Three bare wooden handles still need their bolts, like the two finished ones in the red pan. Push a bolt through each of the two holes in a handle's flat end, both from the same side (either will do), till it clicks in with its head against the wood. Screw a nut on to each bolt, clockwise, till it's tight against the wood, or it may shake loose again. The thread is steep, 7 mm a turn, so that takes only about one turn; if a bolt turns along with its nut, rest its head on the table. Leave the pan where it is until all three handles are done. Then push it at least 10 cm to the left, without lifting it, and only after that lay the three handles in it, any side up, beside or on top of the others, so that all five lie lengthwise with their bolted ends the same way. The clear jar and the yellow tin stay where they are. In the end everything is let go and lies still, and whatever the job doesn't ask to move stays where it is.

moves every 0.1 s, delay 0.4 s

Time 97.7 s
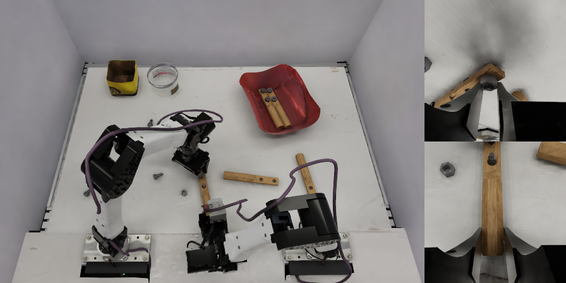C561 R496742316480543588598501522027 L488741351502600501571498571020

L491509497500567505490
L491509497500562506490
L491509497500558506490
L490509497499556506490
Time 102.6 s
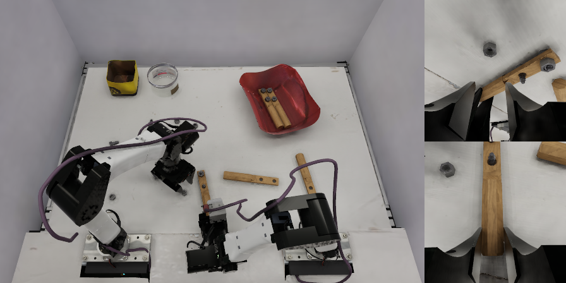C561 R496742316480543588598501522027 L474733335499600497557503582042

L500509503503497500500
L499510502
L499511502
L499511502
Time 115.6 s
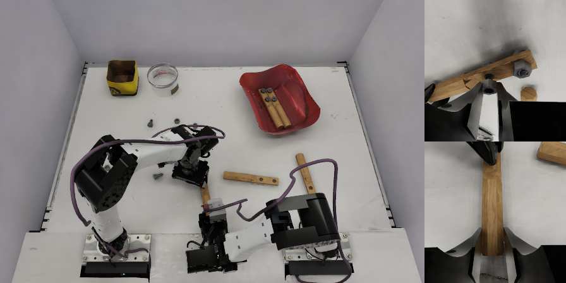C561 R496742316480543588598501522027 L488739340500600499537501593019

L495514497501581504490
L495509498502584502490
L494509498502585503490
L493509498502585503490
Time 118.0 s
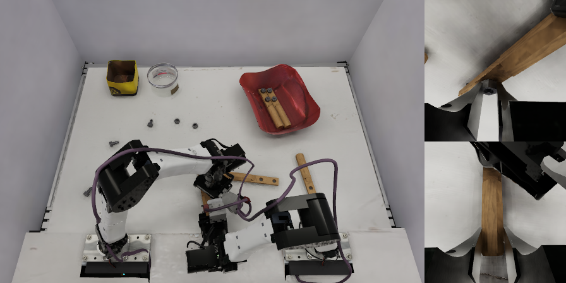C561 R496742316480543588598501522027 L491742339502600498437499422019

L495498502502501502520
L495498502502501501520
L496498502502501501518
L499497500
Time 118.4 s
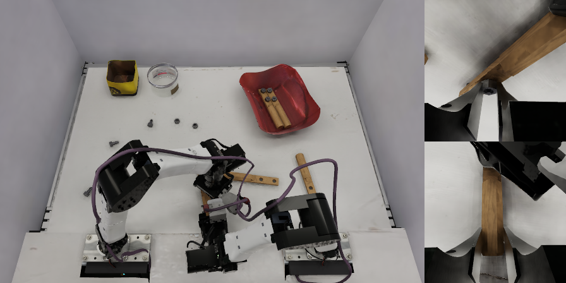C561 R496742316480543588598501522027 L491742339502600497436499423019

L503496499
L503496499
L503496499
L503482499
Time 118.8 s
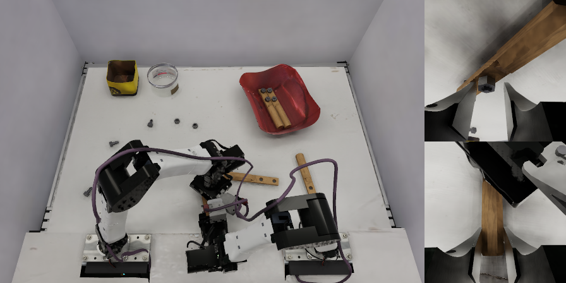C561 R496742316480543588598501522027 L489742340498600500435499424038

L503467499
L503471499499492498500
L505480500499484498500
L504493499499464499500
L501500498498446500500
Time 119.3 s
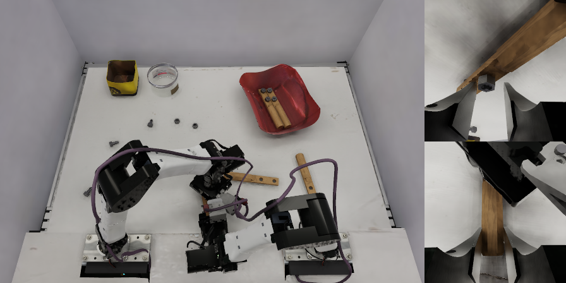C561 R496742316480543588598501522027 L489740339498600500435498424038

L503502498498433500500
L503505498498426500500
L502505496497423500500
L503505495498422500500
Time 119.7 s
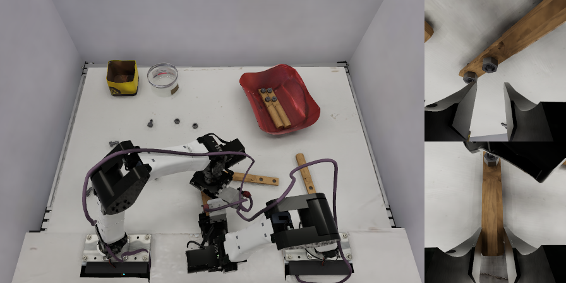C561 R496742316480543588598501522027 L489734340500600501453501412038

L505504496498422499500
L507504496498421499500
L508505497498421499500
L510505498498421499500
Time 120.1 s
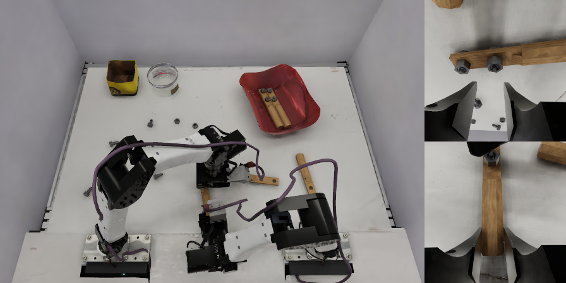C561 R496742316480543588598501522027 L488735341499600501519502402038

L510505498499421500500
L509506498499421500500
L507506497499421500500
L507505499500421499500
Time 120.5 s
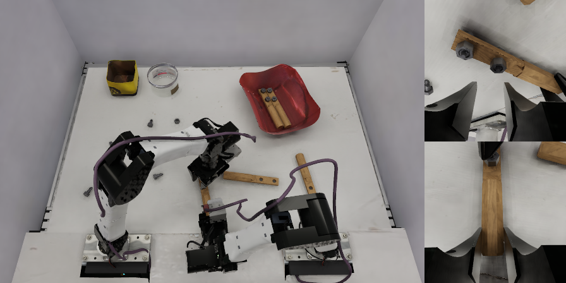C561 R496742316480543588598501522027 L488735341499600501584501446038

L510500503502421498500
L512497506504421497500
L511499506503433497500
L508502505502445498500
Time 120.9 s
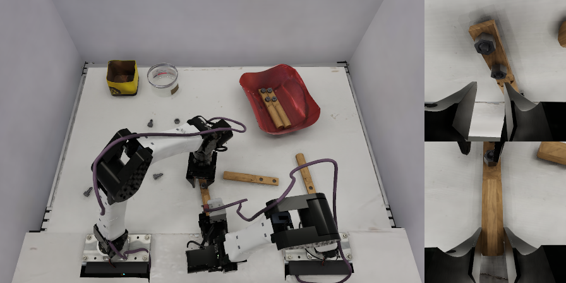C561 R496742316480543588598501522027 L487738339495600498600505506038

L508506506502464498500
L507508506502477498500
L506509506502487498500
L505507505502492498500
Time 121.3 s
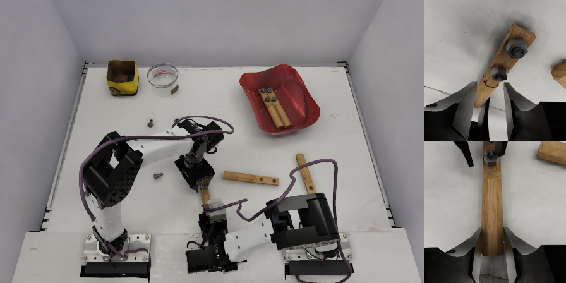C561 R496742316480543588598501522027 L487737338497600498577504564038

L506506505502495499500
L506506505501496499500
L506504505501497499500
L505504504
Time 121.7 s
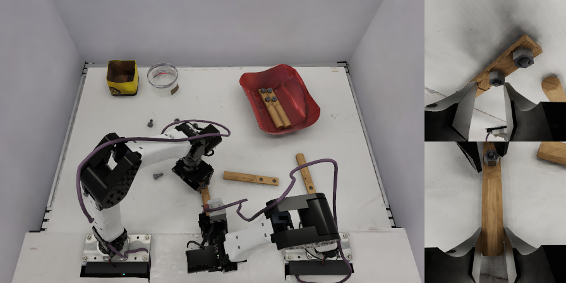C561 R496742316480543588598501522027 L488739339498600498566503575038

L504504504
L504504504
L504504504
L504504503
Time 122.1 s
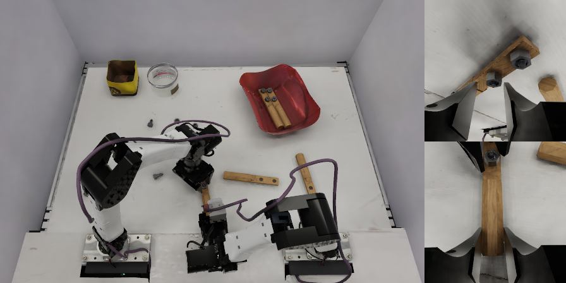C561 R496742316480543588598501522027 L489739339499600499565502576038

L503504502
L502503502
L502501501
hold
L501499501
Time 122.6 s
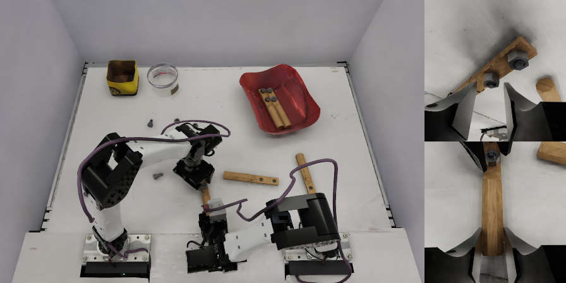C561 R496742316480543588598501522027 L489740339499600499563501577038

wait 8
L500499500500500500462
L500499500500500500462
L500500500500500500476
L500500500500500500481
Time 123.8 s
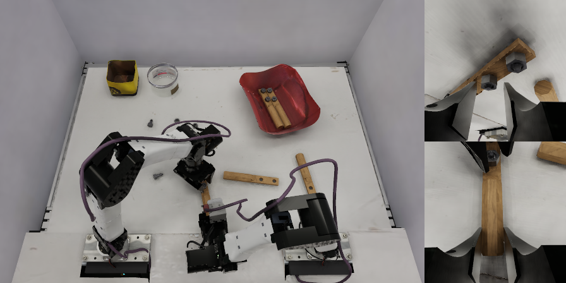C561 R496742316480543588598501522027 L490741340499600499563501578038

L500500500500500500481
L500500500500500500481
L497505498500508500490
L494509497500514500490
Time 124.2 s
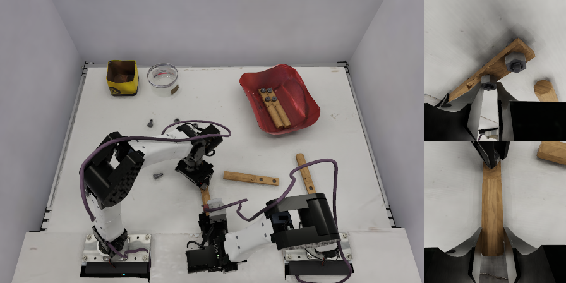C561 R496742316480543588598501522027 L490740340499600499563501578019

L494511497500515500490
L494510497500535501490
L494510497500553501490
L494510498500571502490
L494510498500580502490
L493510497501584503490
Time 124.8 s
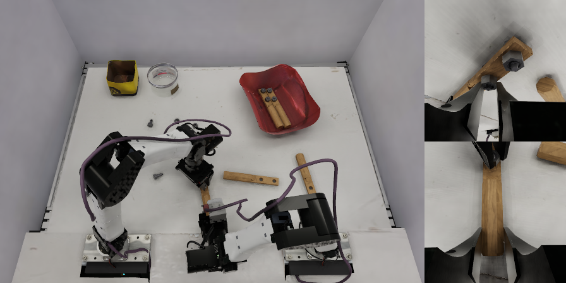C561 R496742316480543588598501522027 L490741340501600500572499569019

L491510497501586503490
L491510497501588503490
L492510498501588503490
L492510498501583503490
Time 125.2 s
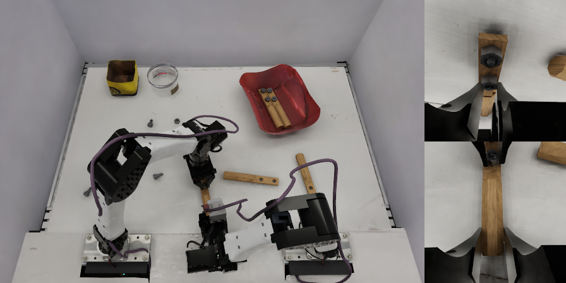C561 R496742316480543588598501522027 L490741341502600499599498511020

L492510499501577503490
L492510499501568503490
L492511500500562504490
L492511500500558504490
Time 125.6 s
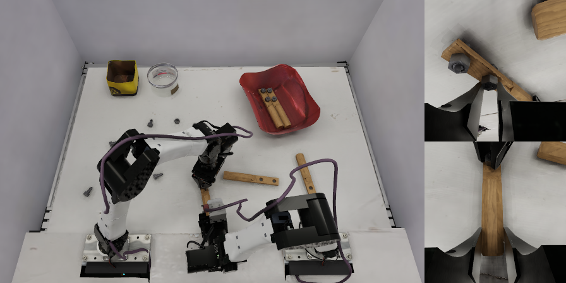C561 R496742316480543588598501522027 L491741340503600500577498437020

L491511499500557504490
L491511499500556503490
L491511499501556503490
L491511499501555502490
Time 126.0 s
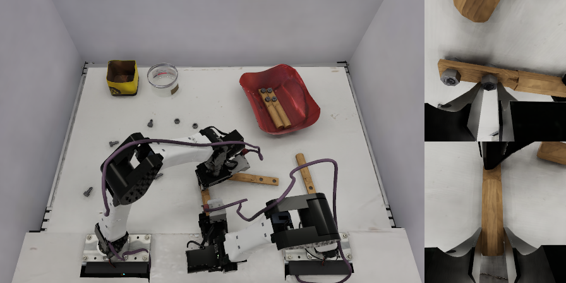C561 R496742316480543588598501522027 L491741340502600500529499404020

L491511499500555502490
L500500500500500500490
L500500500500500500490
L500500500500494500490
